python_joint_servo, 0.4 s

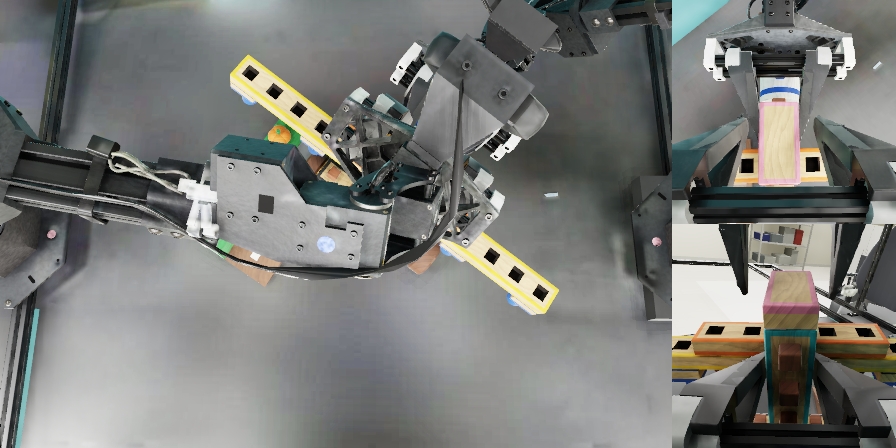R joints -41 21 30 -92 -96 29, 58 -76 191, -82 57 5, 57 81 17, 31. L joints -10 28 -30 40 80 -63, 44 -83 259, 60 -29 -74, -57 -80 -15, 50. Camera -167 -22 774, 25 5 -97, 3 -100 -4
right.servo_j([-0.713, 0.375, 0.519, -1.612, -1.675, 0.501])
right.gripper.move(0.031)
left.servo_j([-0.171, 0.488, -0.517, 0.706, 1.403, -1.108])
left.gripper.move(0.050)

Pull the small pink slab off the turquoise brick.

right.gripper.move(0.000)
left.servo_j([-0.160, 0.511, -0.516, 0.699, 1.406, -1.102])
left.gripper.move(0.041)
